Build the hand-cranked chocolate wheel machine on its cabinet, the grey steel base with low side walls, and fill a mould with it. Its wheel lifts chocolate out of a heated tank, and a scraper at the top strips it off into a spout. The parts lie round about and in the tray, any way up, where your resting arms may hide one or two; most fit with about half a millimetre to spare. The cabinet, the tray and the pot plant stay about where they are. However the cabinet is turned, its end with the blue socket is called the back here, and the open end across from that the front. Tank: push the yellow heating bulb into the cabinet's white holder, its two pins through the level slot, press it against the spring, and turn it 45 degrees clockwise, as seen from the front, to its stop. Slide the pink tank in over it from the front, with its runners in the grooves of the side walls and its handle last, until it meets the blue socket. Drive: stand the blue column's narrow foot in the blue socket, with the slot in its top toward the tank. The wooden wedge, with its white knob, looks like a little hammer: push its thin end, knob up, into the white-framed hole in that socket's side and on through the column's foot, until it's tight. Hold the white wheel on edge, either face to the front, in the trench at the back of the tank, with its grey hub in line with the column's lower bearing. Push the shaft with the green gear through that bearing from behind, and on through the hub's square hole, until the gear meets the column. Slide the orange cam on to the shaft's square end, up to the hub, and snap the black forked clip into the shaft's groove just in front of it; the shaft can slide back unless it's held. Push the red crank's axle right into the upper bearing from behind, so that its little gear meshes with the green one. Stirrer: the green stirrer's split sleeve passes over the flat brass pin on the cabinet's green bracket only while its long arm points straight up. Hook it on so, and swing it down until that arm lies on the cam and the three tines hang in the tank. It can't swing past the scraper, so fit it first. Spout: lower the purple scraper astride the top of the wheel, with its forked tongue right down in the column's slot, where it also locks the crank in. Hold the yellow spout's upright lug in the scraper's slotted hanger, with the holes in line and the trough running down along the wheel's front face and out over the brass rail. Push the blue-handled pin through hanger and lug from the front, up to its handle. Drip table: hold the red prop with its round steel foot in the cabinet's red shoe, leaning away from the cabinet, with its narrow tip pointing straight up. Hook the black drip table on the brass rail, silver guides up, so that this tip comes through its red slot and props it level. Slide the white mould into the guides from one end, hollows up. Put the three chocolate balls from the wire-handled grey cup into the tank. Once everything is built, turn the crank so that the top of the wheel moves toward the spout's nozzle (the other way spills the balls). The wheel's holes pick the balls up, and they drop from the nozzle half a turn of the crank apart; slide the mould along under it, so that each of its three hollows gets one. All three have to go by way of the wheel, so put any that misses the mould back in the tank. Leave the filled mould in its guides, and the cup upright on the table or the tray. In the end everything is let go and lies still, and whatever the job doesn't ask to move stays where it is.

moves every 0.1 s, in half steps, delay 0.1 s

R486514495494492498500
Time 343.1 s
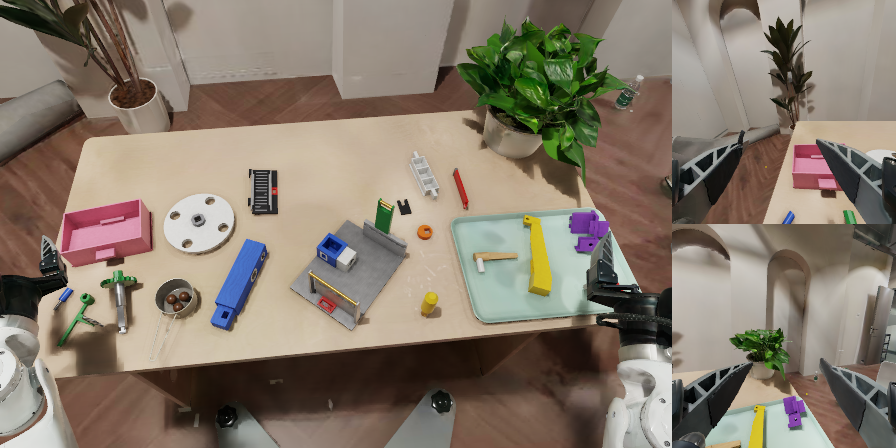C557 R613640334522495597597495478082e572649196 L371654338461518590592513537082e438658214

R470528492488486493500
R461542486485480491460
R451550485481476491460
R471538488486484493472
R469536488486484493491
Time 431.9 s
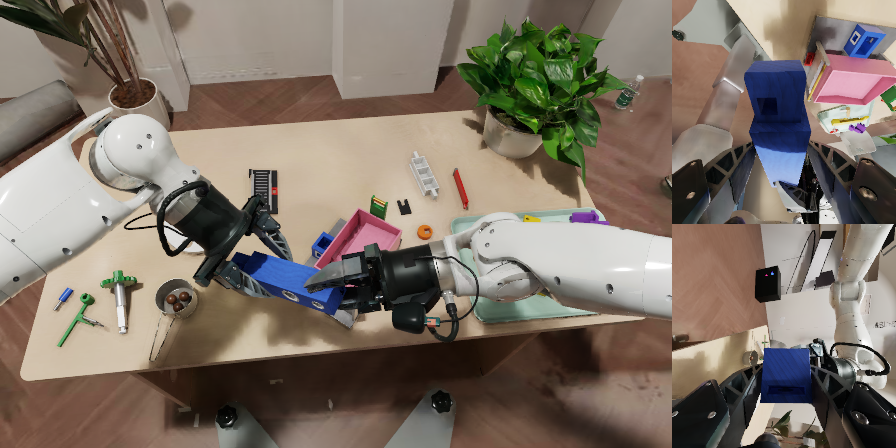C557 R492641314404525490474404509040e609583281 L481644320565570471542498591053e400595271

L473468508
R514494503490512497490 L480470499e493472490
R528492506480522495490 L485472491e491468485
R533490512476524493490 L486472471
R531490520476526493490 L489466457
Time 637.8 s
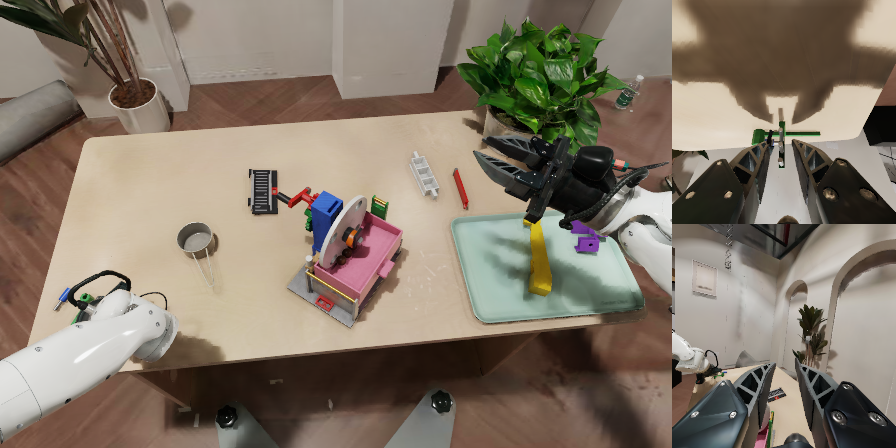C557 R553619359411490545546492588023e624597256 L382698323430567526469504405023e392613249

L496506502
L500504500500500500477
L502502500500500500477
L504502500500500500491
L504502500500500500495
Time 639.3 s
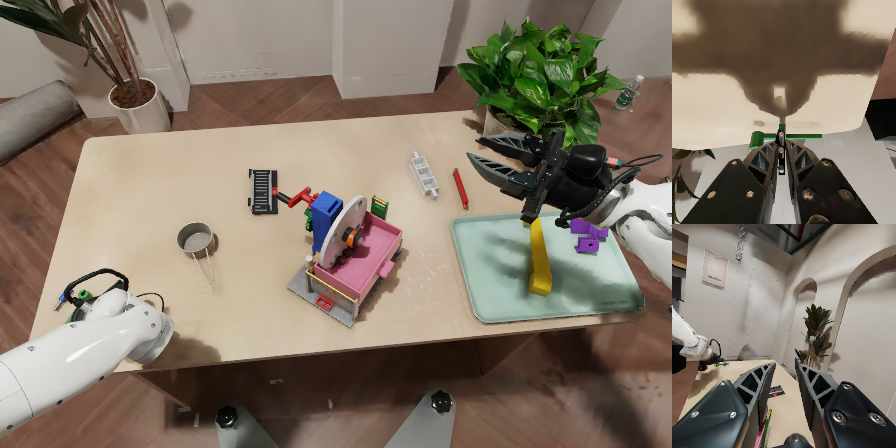C557 R549619359408495539539479590023e623597259 L382694324430565529462501408005e391609249

R468482506529484480500 L539446514493534514495
R468482504527484478500 L545452515493534514495
R468480506527484478493 L551454519495534516495
R468478506529484480493 L551456517493532518495
R468480504529484480495 L553458519493532518495
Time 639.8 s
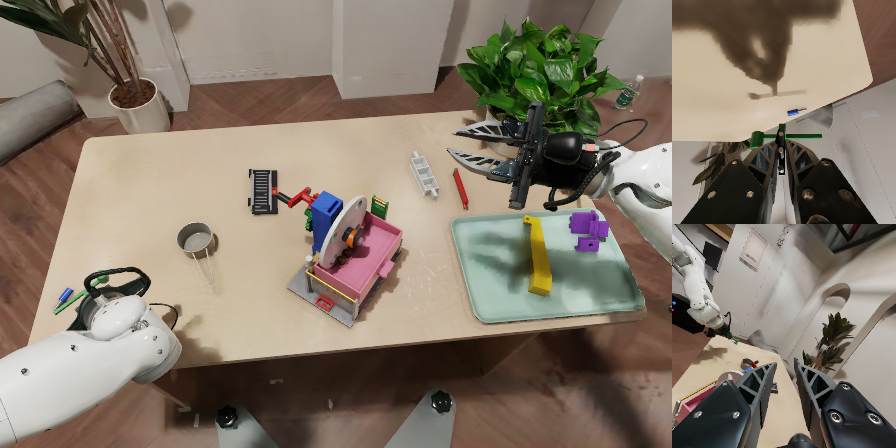C557 R541616359403506525519451585019e620597266 L392681329433558547436488424005e389605246

R468480504527484478500 L553458519493532518495
R468480504527486478500 L555458519493532518495
R466478504529484480500 L557458522495532518495
R466478504529484480500 L557458522495532520495
R466480504529484478500 L555460519495530522495
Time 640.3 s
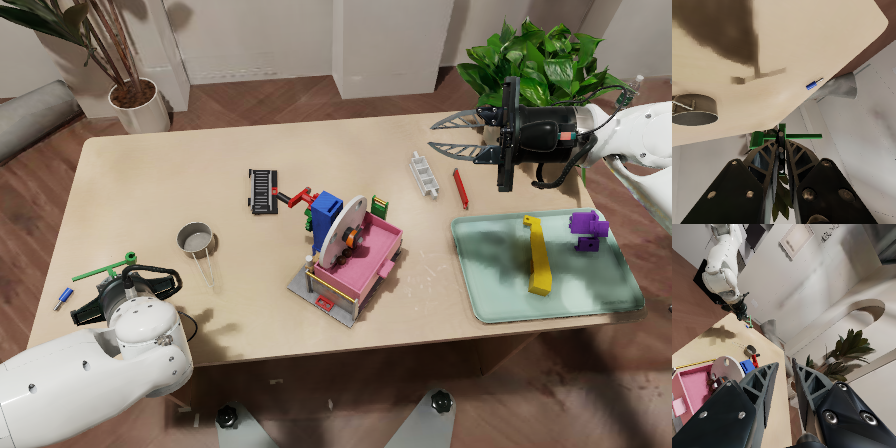C557 R533613360403522514495429570016e616595273 L406670334440550562421470447005e390604247

R466480504527484478500e480500529 L557458520495530522495
R466480504527484480500e480500529 L557460522495530522495
R466484504527484482500 L557458522495530522495
R468486502527484478500 L557458520495530522495
R466478504529484478500 L557458522497530522495
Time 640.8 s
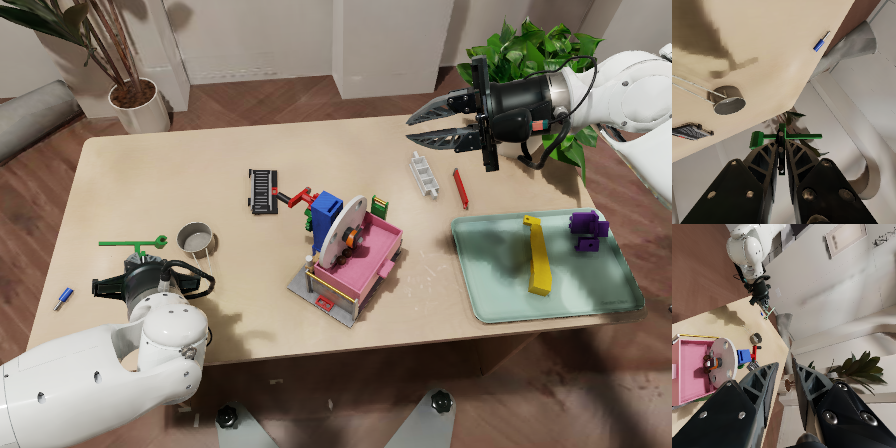C557 R526610361408539508470418548016e611593280 L420659340449542575418450473005e390604250

R466478504527484480500 L559460522499528524495e505510510
R466480502527484480500 L559458522498528526495e505512512
R466482502529484478500 L559458522499528524495
R464482502529482478500e472494526 L557456522499528524495
R464482502527482478500e470496528 L559458522498528526495
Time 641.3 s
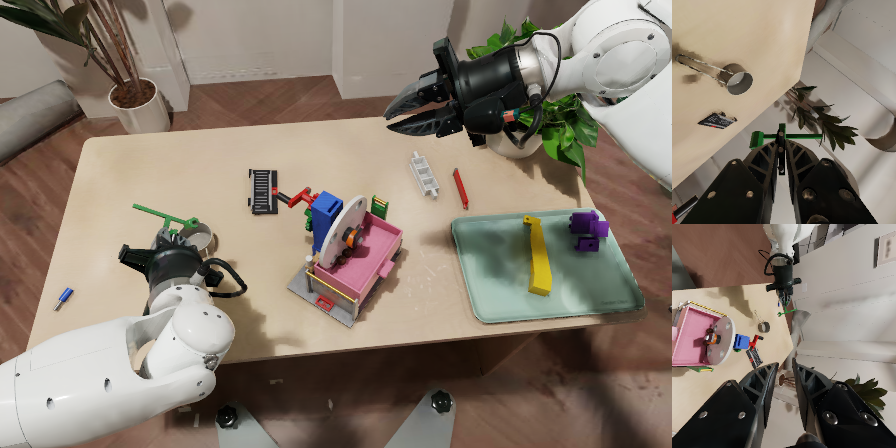C557 R518606362417556508447418520016e606588286 L435649345462534586428431495005e392605254

R462484502525484480500 L559458520500526526495
R464486502527484480500 L559458520500526526495
R464482500529482480500 L559458522500526526495
R464482500527482478500 L559458522502526526495
R462484500527484478500 L559460520504526528495
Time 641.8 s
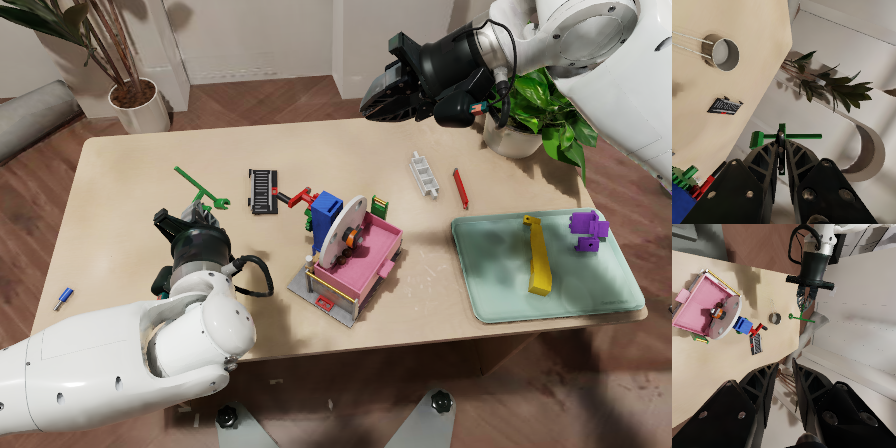C557 R510604363429569513430429491016e599585291 L450639351476527593449415511005e394603260

R462484502527484478500 L559460520504526528495
R474490498515488489500 L535476512501514514495
R474492498517490489500e479502513 L533476512503512516495
R474496504525488482500e473502516 L549468517504520526495e523422546
R472498494515488489500 L533476512505514518495
